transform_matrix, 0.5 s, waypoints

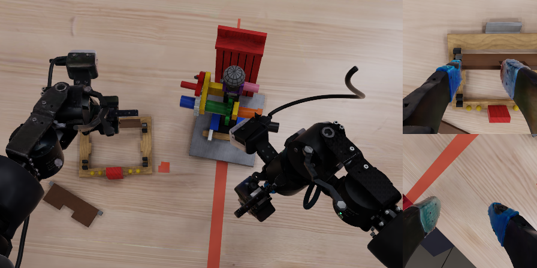R 235 -61 94, -11 29 -95, 69 -67 -28, 44. L 352 219 58, 27 4 -96, 12 -99 -1, 35. Camera 45 9 909, 33 3 -94, 9 -100 0
right matrix: 0.720 0.686 -0.111 0.235 0.684 -0.672 0.285 -0.061 0.121 -0.281 -0.952 0.094; gripper: 0.044
left matrix: 0.955 0.125 0.269 0.352 0.118 -0.992 0.039 0.219 0.271 -0.005 -0.962 0.058; gripper: 0.035

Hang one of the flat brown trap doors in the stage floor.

right matrix: 0.716 0.689 -0.116 0.233 0.687 -0.665 0.292 -0.060 0.124 -0.289 -0.949 0.093; gripper: 0.045
left matrix: 0.954 0.142 0.265 0.350 0.139 -0.990 0.032 0.221 0.266 0.006 -0.964 0.053; gripper: 0.000
